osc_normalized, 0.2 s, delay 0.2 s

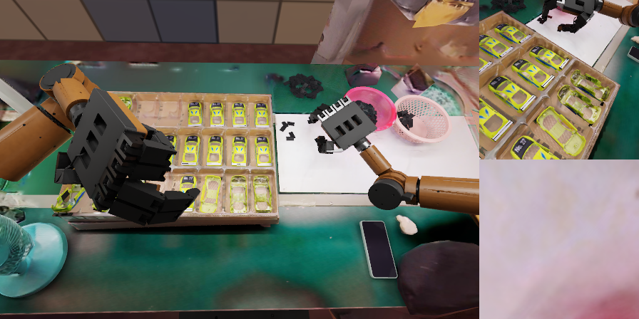R 641 -305 24, 26 -4 -96, -96 8 -26, 63, tips -96 -75 148, -114 -138 155, -89 -155 152, -37 -90 43, -19 -109 35. L 305 167 357, 1 -49 -87, -26 -84 47, 67, tips -95 70 152, -115 140 154, -91 159 152, -37 90 43, -19 109 34. Camera 180 44 776, 41 -4 -91, -3 -100 3

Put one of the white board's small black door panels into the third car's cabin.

[0.068, 0.028, 0.007, 0.013, 0.003, 0.095, 0.17, 0.000, 0.000, 0.000, 0.000, 0.000, 0.000, 0.000, 0.000, 0.000, 0.000, 0.000, 0.000, 0.000, 0.000, 0.000, 0.000, 0.000, 0.000, 0.000, 0.000, 0.000, 0.12, 0.000, 0.000, 0.000, 0.000, 0.000, 0.000, 0.000, 0.000, 0.000, 0.000, 0.000, 0.000, 0.000, 0.000, 0.000]
